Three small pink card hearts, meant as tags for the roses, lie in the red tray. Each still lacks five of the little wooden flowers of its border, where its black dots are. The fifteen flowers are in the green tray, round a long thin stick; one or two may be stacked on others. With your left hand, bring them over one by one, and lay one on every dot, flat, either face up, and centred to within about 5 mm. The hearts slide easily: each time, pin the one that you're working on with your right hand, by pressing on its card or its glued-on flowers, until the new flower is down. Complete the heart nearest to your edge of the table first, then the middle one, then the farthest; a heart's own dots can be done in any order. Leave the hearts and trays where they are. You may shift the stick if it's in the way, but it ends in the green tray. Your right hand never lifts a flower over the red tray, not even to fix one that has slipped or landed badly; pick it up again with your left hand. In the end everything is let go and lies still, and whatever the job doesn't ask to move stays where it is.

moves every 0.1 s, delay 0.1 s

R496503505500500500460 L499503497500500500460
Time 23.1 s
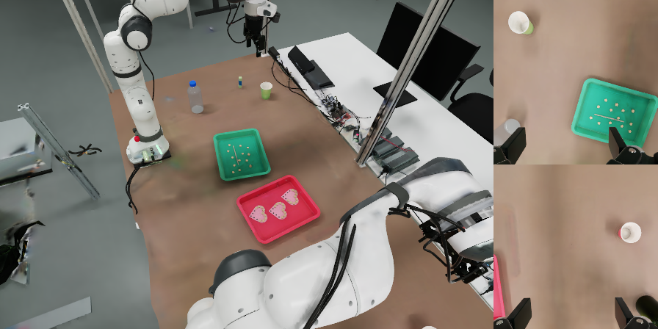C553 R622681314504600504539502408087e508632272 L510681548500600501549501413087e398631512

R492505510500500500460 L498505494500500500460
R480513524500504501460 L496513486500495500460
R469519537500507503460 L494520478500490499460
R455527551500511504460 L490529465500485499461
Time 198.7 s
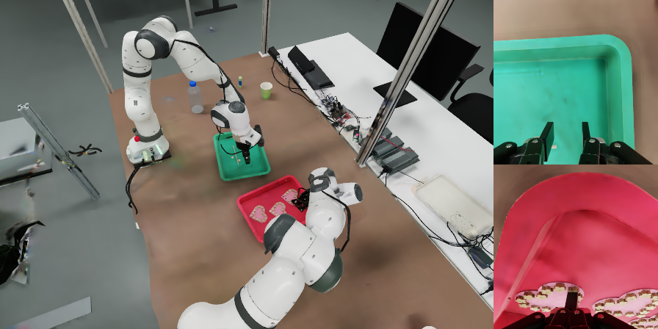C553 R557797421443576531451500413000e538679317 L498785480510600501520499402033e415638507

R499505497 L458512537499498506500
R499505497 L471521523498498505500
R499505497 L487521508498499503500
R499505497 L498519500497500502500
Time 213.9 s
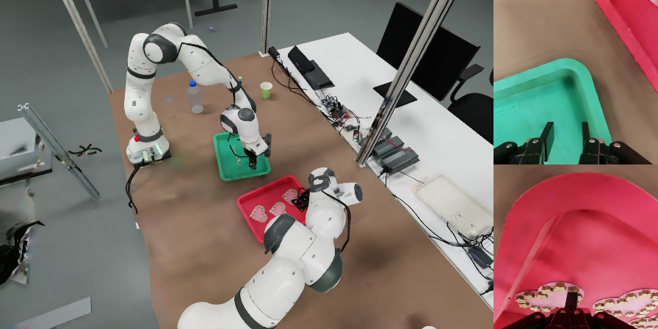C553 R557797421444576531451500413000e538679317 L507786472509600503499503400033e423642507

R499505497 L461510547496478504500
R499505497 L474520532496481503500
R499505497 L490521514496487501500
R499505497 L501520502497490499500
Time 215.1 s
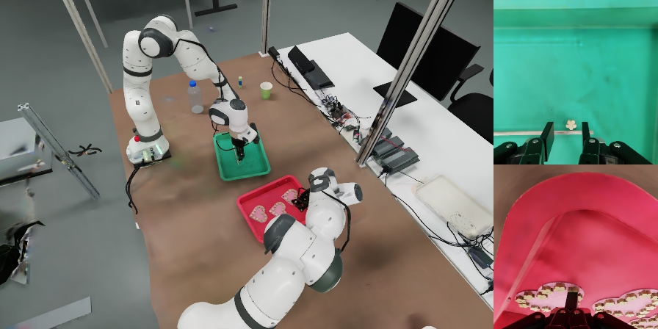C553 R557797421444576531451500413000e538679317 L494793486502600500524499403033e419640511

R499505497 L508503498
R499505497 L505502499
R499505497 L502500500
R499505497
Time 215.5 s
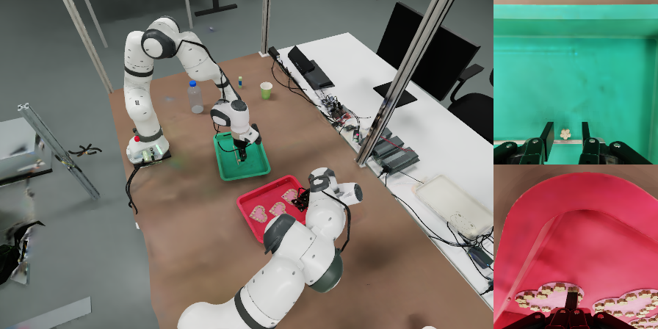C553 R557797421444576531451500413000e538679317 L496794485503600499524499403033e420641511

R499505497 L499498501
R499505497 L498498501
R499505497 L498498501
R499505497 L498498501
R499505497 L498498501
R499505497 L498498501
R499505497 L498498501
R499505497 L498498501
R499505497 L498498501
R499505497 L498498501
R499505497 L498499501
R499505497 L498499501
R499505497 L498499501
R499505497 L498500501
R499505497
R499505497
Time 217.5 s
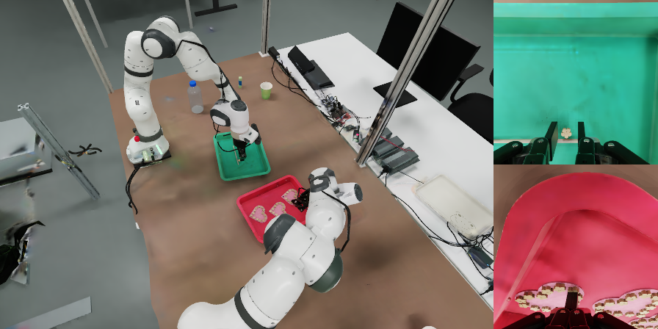C553 R557797421444576531451500413000e538679317 L495794485502600500524499403025e420641511

R499505497 L494511502
R499505497 L495512502
R499505497 L497512502
R499505497 L499513500
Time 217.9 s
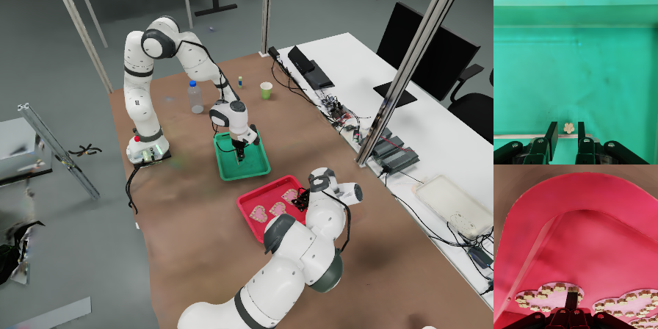C553 R557797421444576531451500413000e538679317 L492795486501600500523500403025e420641511

R499505497 L501512499
R499505497 L502512498
R499505497 L503511497
R499505497 L504510496
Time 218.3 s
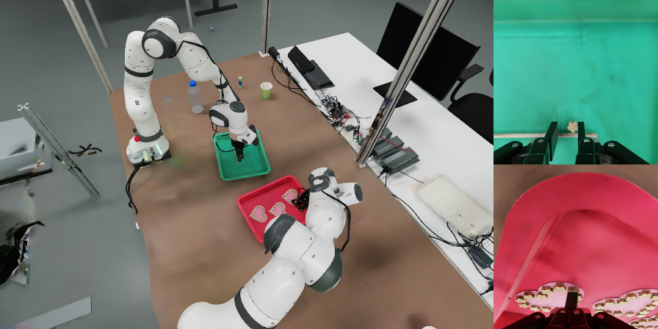C553 R557797421444576531451500413000e538679317 L491796487500600501523500403025e421641512

R499505497 L505509496
R499505497 L505508496
R499505497 L505508496
R499505497 L505508496
R499505497 L505507496
R499505497 L505506497
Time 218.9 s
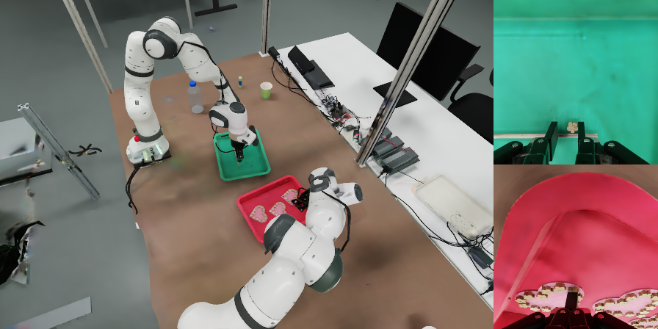C553 R557797421444576531451500413000e538679317 L491798486500600500524500403025e422642512

R499505497 L505503498
R499505497 L503502499
R499505497 L502500499
R499505497
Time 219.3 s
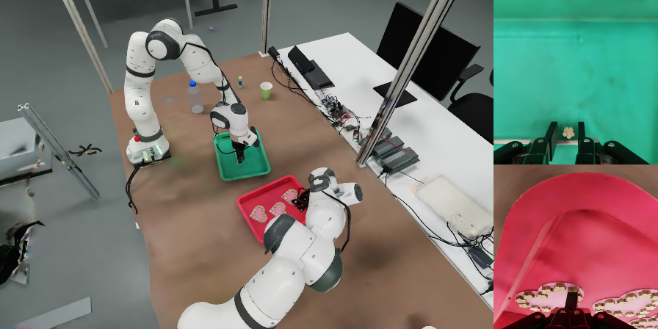C553 R557797421444576531451500413000e538679317 L493799486500600499524499403025e423643512

R499505497
R499505497
R499505497
R499505497
R499505497 L499498501
R499505497 L499498501501500501475
R499505497 L499498501501500501475
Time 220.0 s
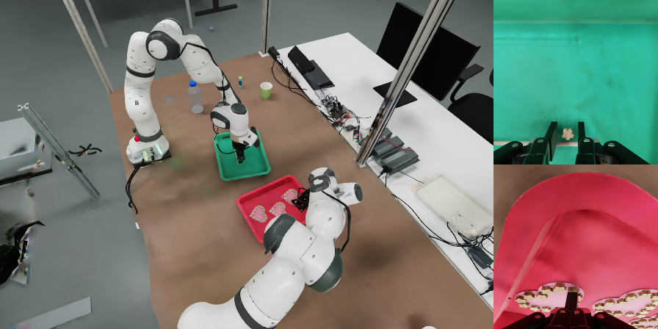C553 R557797421444576531451500413000e538679317 L493799486500600499524499403021e424643512

R499505497 L499498501501500501478
R499505497 L498498501501500501488
R499505497 L498498501501500501489
R499505497 L499498501501500501489
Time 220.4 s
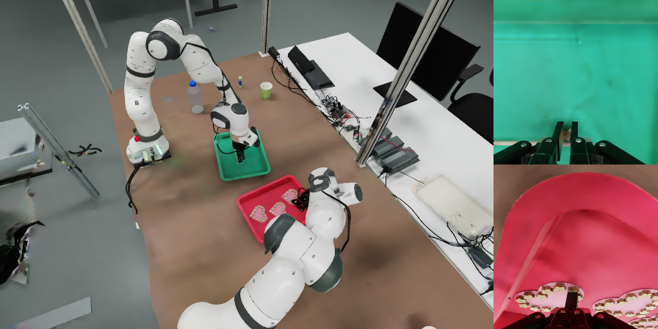C553 R557797421444576531451500413000e538679317 L493799486500600500524500403011e424643512

R499505497 L499498501
R499505497
R499505497
R499505497
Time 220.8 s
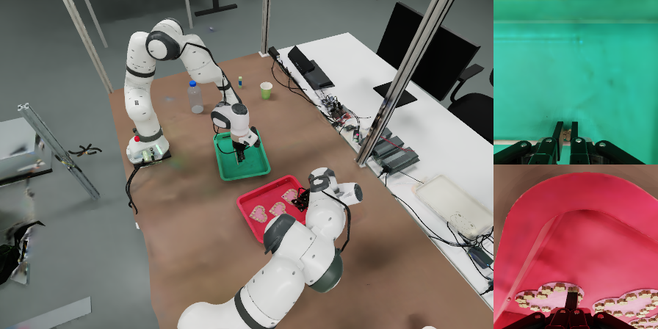C553 R557797421444576531451500413000e538679317 L493799486499600500524500403011e423642512

R499505497 L500492500
R499505497 L500486500500500499490
R499505497 L503469496500502497490
R499505497 L505454493500503495490
R499505497 L513450483500505493490
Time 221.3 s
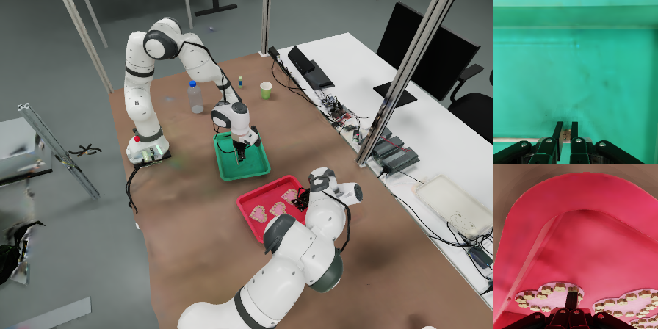C553 R557797421444576531451500413000e538679317 L495793484501600500524500403011e420640510

R499505497 L518452476501506492490
R499505497 L529467461501508491490
R499505497 L540482448500508491490
R499505497 L551495437500508491490
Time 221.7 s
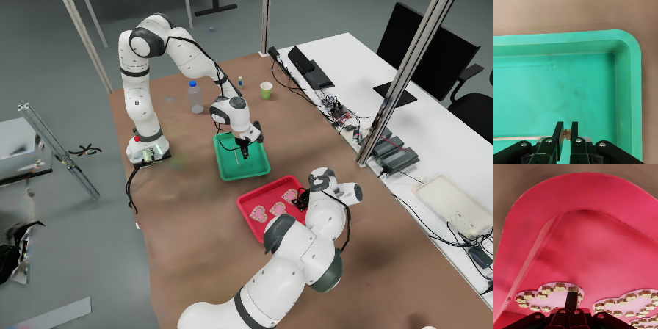C553 R557797421444576531451500413000e538679317 L503780474511599502517500401011e415637506

R499505497 L558504431500507491490
R499505497 L563511430500507491490
R499505497 L566515430500507491490
R499505497 L567519431500507491490
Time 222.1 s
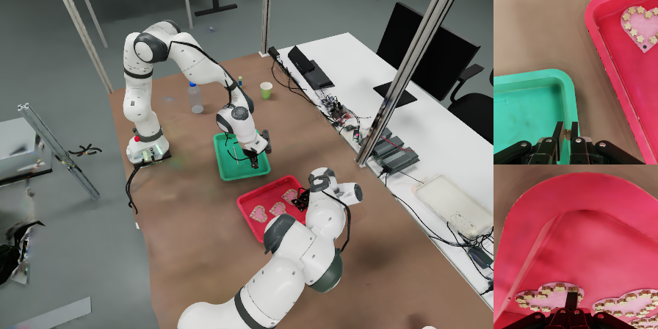C553 R557797421444576531451500413000e538679317 L518776453523597502509500400011e423642501

R499505497 L568520432500506491490
R499505497 L566531441500506492490
R499505497 L563541450500505492490
R499505497 L553550467500505494490
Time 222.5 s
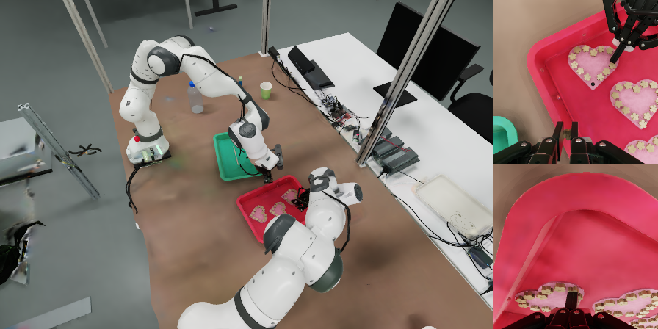C553 R557797421444576531451500413000e538679317 L535779435533595501502500400011e434653494

R499505497 L545555479500504495490
R499505497 L534549489499503496490
R499505497 L527541493498502497490
R499505497 L520530494498501498490
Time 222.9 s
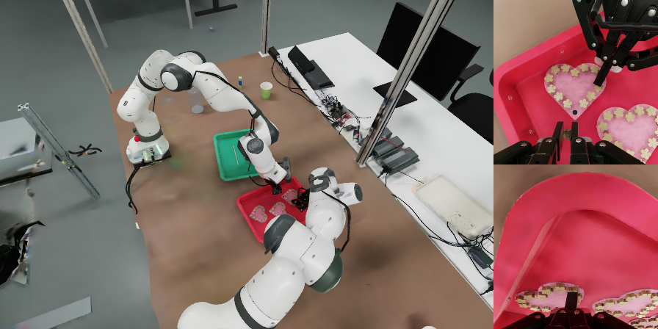C553 R557797421444576531451500413000e538679317 L543792431535593502499502400011e442663488

R499505497 L516522495498501498490
R499505497 L512515495498501498490
R499505497 L509512495498501498490
R499505497 L507510496498501499490
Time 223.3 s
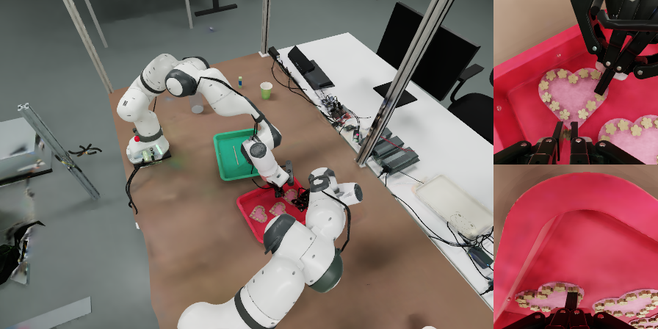C553 R557797421444576531451500413000e538679317 L546794430536593502500502400011e445667487

R499505497 L505510497
R499505497 L505511497
R499505497 L504511498
R499505497 L504510498
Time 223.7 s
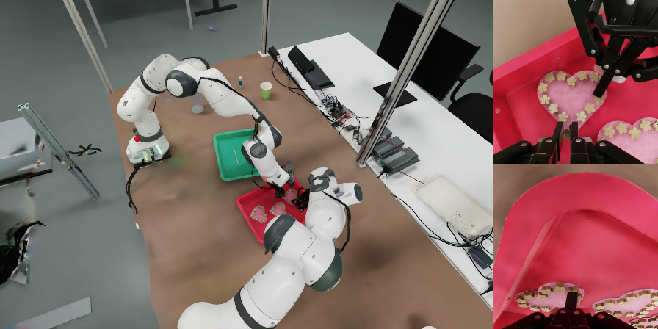C553 R557797421444576531451500413000e538679317 L547795430536593501500502400011e445668487

R499505497 L503508498
R499505497 L502504498
R499505497
R499505497
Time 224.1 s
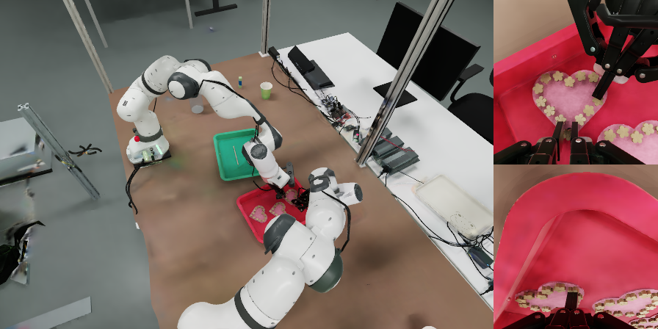C553 R557797421444576531451500413000e538679317 L547797430537593500499500400011e446670487

R499505497
R499505497
R499505497
R499505497 L500499502
R499505497 L500499502
R499505497
R499505497
R499505497
R499505497
R499505497
R499505497
R499505497
R499505497
R499505497
R499505497 L499499500500500500514
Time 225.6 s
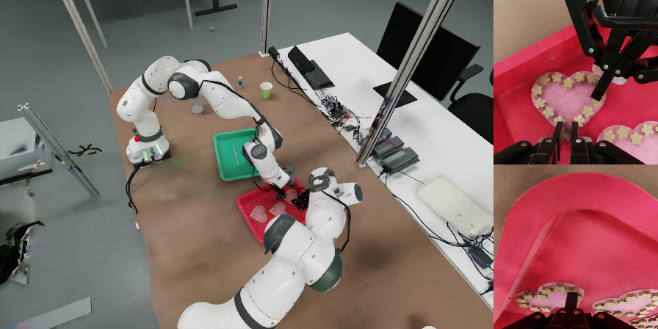C553 R557797421444576531451500413000e538679317 L548797429537593500499500400011e446670487

R499505497 L499499500500500500505
R499505497 L499499500500500500505
R499505497
R499505497
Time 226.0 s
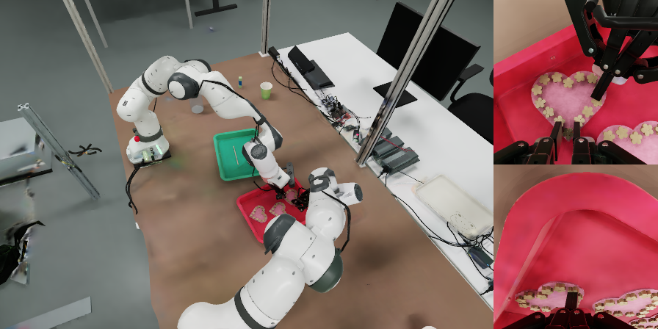C553 R557797421444576531451500413000e538679317 L548797429537593500499500400016e446670487

R499505497
R499505497
R499505497
R499505497
R499505497
R499505497
R499505497 L498499501
R499505497 L497497501
R499505497 L496493500
R499505497 L494489500
R499505497 L490484500
R499505497 L487479499
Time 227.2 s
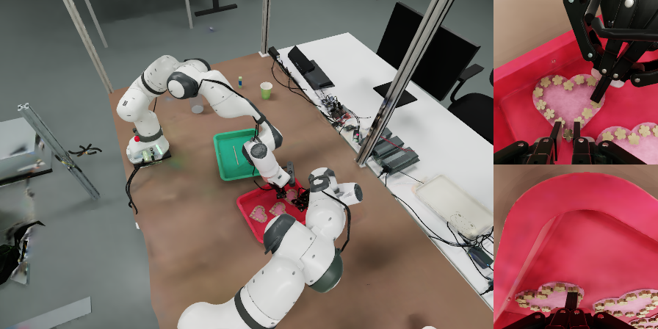C553 R557797421444576531451500413000e538679317 L548795429538593500498500400016e445668487

R499502497 L483474498500500501509
R499499497 L480470497500500502509
R499496497 L477466495500497504506
R499493497 L475463494500495506500
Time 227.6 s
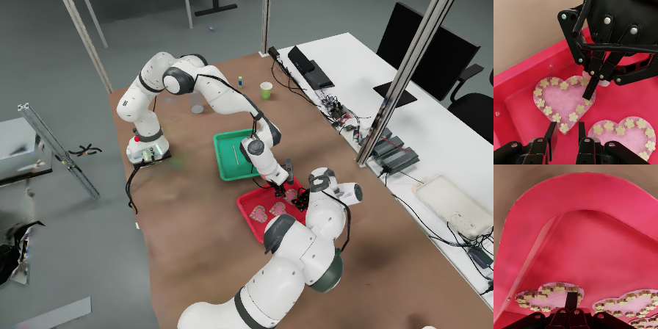C553 R557796421444576531451500413000e538679317 L545786427539592499498500400025e442663488

R499489497 L474462492499492508500
R499484497 L473462490499490509500
R499479497 L474465488499488511500
R499473496 L475468487498487512500
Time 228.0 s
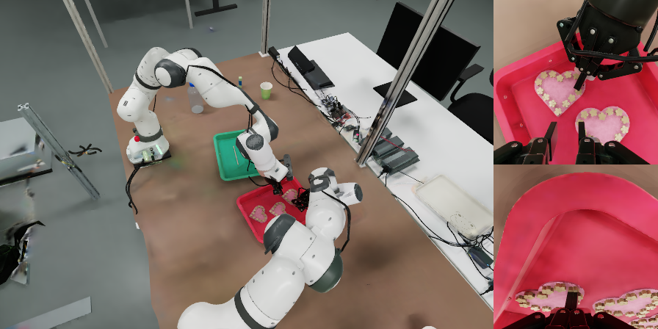C553 R557796421444576532451500413000e538678317 L540775423533594500506498400025e437657488

R500458489 L478471485498485513500
R501445481 L483474484497484513500
R503435460 L487477484497483514500
R505429442498501503500 L489480484497482514500
